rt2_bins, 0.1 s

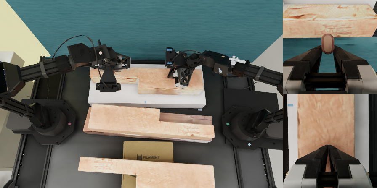R 194 -87 154, 3 50 -87, 100 -2 3, 0. L 201 159 213, 26 5 -96, -3 100 4, 18. Camera -182 29 915, 35 1 -94, 2 -100 0

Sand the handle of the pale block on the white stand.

0 128 128 128 128 128 128 255 128 114 128 127 130 128 255
